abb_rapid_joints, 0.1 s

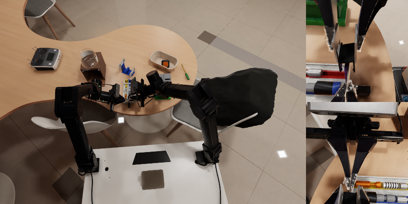R joints 36 118 74 5 -44 -30, 350 92 90, 3 89 -45, 100 -5 -2, 20. L joints -4 120 70 -39 65 91, 350 131 47, -4 -91 -42, -100 5 0, 1. Camera -139 -7 927, 47 -2 -88, -7 -100 -1
T_ROB_R: MoveAbsJ [35.8,117.7,74.4,5.2,-44.0,-29.8], vmax, fine, tool0;
T_ROB_R: g_MoveTo 19.7;
T_ROB_L: MoveAbsJ [-3.7,120.1,70.0,-39.1,65.1,90.7], vmax, fine, tool0;
T_ROB_L: g_MoveTo 1.3;

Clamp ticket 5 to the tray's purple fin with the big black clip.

T_ROB_R: MoveAbsJ [35.8,118.8,73.4,7.4,-43.5,-29.6], vmax, fine, tool0;
T_ROB_R: g_MoveTo 0.0;
T_ROB_L: g_MoveTo 0.0;
